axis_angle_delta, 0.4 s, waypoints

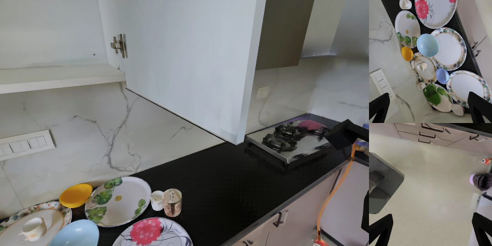R 347 -240 487, 27 -1 -96, 62 -77 18, 90. L 185 315 556, 57 2 -82, -82 0 -57, 89. Base. Head 0 24. Camera 147 59 717, 91 0 -41, 0 -100 0

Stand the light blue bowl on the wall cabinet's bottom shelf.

right position: 0.0 0.0 0.0; gripper: 8.9
left position: 0.0 0.0 0.0; rotation: -0.31 0.90 -0.30 0.1
base: 1.9 -0.5 -1.7
